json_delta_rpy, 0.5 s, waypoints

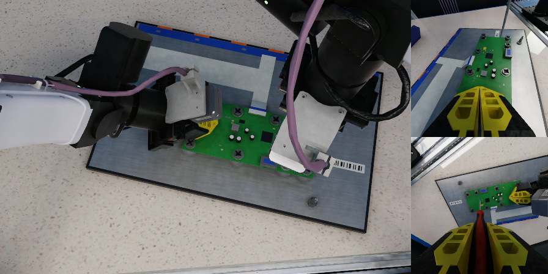R 216 -123 180, 6 4 -100, 46 88 6, 18. L 272 -11 44, 1 -84 -55, -99 5 -9, 0. Camera -19 31 711, 37 -5 -93, -8 -100 2

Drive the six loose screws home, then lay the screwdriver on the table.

{"right": {"position": {"x": -16.5, "y": 4.4, "z": -7.3}, "rotation": {"roll": -0.1, "pitch": 0.7, "yaw": 4.6}, "grip": 0.00}, "left": {"position": {"x": -13.9, "y": 11.7, "z": -23.9}, "rotation": {"roll": 4.4, "pitch": 4.7, "yaw": 0.9}}}
